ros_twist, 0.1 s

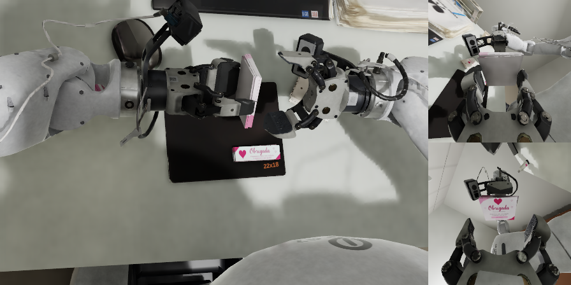R 340 -36 208, 0 100 -1, -71 0 -70, 114. L 339 7 210, 0 -100 0, -71 0 71, 68. Camera 152 198 873, 16 -21 -96, -4 -98 21

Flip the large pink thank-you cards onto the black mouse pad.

right_twist: {linear: {x: -0.007, y: 0.083, z: 0.007}, angular: {x: 0.00, y: 0.00, z: 0.00}}
right_gripper: {position: 0.114}
left_twist: {linear: {x: 0.000, y: 0.000, z: 0.000}, angular: {x: 0.00, y: 0.00, z: 0.00}}
left_gripper: {position: 0.028}
